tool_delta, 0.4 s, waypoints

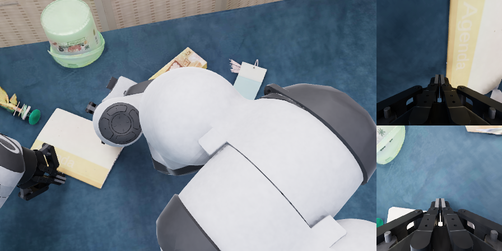R -192 817 443, -25 84 49, 86 43 -29, 1. L -298 816 286, 34 93 11, 37 -24 90, 1. Camera 859, 0 89 46, 100 0 0

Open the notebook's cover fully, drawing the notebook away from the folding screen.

R500502508500500501499 L503500508500500500499
